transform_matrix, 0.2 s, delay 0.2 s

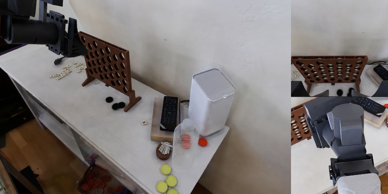R 419 -61 274, 90 10 -42, 11 -99 -1, 45. Camera 192 -574 573, 51 51 -69, 70 -71 -1
matrix: 0.417 0.110 0.902 0.419 0.041 -0.994 0.102 -0.061 0.908 -0.005 -0.419 0.274; gripper: 0.045

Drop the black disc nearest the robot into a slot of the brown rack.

matrix: 0.439 0.118 0.891 0.404 0.044 -0.993 0.110 -0.062 0.897 -0.009 -0.441 0.274; gripper: 0.044
